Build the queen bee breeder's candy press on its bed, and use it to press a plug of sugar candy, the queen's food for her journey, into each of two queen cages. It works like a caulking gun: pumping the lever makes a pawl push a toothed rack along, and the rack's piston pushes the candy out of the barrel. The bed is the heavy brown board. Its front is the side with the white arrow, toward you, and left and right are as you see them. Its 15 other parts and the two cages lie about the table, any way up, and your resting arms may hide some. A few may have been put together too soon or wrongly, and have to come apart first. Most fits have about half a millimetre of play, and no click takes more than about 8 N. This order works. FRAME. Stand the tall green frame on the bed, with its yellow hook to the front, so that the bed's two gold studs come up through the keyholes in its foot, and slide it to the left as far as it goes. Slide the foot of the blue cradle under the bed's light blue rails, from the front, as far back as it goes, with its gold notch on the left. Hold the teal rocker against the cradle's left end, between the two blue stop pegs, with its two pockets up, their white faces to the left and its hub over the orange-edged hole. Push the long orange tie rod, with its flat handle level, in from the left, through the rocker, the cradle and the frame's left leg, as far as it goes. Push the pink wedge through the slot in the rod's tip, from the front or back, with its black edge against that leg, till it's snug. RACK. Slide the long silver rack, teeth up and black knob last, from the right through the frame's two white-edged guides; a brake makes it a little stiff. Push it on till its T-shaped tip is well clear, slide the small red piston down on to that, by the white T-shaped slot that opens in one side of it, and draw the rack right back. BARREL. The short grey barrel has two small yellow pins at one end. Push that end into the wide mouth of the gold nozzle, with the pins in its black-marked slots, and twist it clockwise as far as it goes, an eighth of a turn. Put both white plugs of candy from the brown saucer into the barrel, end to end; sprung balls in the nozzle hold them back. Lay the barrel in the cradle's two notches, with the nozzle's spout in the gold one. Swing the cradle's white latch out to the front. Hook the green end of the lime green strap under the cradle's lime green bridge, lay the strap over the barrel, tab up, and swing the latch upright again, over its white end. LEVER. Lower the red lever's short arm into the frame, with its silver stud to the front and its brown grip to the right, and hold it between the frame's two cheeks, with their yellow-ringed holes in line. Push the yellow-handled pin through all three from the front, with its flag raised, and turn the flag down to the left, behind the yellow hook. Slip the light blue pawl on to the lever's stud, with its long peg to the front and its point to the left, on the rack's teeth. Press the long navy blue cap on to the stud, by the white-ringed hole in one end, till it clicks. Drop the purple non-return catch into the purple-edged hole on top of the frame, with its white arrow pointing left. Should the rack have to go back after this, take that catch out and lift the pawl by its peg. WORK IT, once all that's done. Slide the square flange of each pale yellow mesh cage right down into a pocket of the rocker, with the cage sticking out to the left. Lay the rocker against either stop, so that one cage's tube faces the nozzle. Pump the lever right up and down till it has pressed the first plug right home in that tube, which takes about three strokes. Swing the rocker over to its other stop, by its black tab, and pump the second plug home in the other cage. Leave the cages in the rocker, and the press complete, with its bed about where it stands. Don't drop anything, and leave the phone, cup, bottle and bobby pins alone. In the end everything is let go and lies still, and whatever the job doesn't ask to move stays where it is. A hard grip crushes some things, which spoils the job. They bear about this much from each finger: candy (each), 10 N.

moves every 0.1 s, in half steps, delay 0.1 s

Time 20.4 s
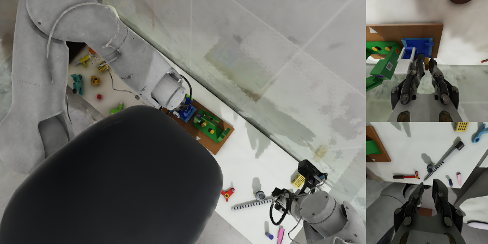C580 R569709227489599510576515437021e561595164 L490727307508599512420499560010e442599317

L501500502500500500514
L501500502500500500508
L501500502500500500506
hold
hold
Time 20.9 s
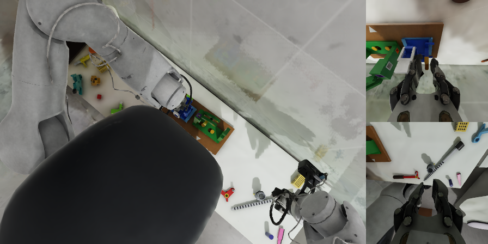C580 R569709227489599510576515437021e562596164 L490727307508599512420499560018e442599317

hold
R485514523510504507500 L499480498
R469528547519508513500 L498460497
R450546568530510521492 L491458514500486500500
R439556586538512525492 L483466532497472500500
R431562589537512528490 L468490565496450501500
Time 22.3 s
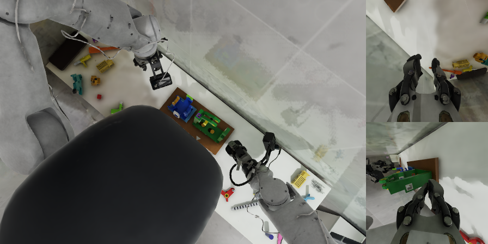C580 R538734273459558571540581457000e583637179 L464726342498600501410499457025e418601323

R490506503 L397526569495426504505
L390526562495424504500
Re499488516 L386526557497426502500
Re498486518 L379526550498428504500
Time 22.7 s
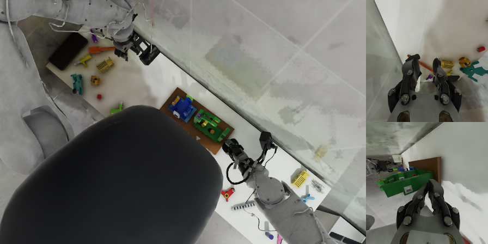C580 R536735274458555572538583459000e583639182 L443731354497600496445495417030e407606325

L377524544498428504500e432532497
L380522535498432504500e431532493
L387522525498438501500
L410516518500452503500
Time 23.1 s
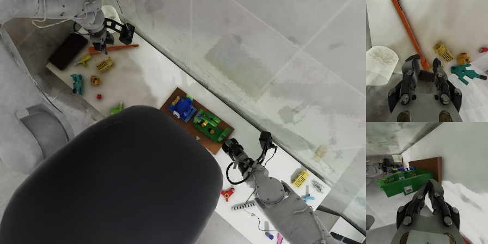C580 R536735274458555572538583459000e583638184 L419736362498600492492492401030e395611324

L429510511500464503500
Re499490516 L466504507501482502500
Re499490513 L488502501
hold
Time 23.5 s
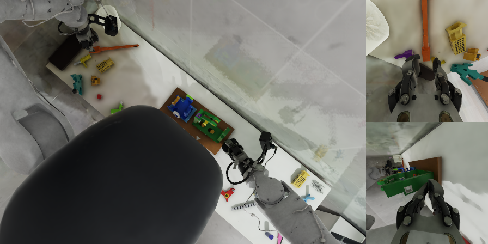C580 R536735274458555572538583459000e583637185 L407738365498600492513493401030e390613323

hold
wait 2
R494500505
R490500510
R487500509
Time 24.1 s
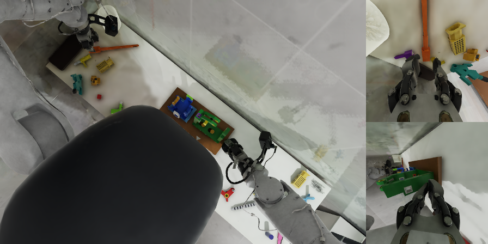C580 R535735275458556572538583459000e583637186 L407738364498600492513493401030e390613323

R490500507
R492500506
R492500506e498492521
R492500506e496490522
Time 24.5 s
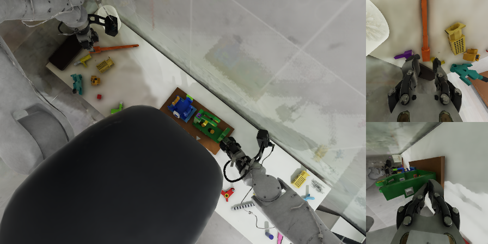C580 R534735276458555572538583459000e583637188 L407738364498600492514493401030e390613323

R492500503
R497500502
R497500502
R497498502
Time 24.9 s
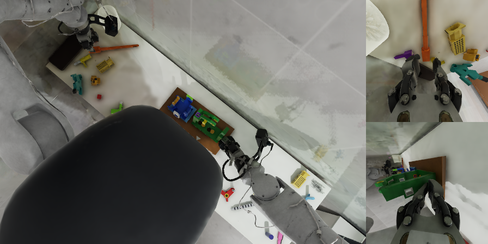C580 R533735277459556572538582458000e583636190 L407738364498600492514493401030e390614323

R497498502
R497498502
R497498502
R496498501
R496498501
R496498501
R496498501
R496498501
R496498501
R496498501
R496498501 L503512500
R496498501 L504526502504500502500
R496498501 L503530500
R496498501 L502528496
R496498501 L502522499
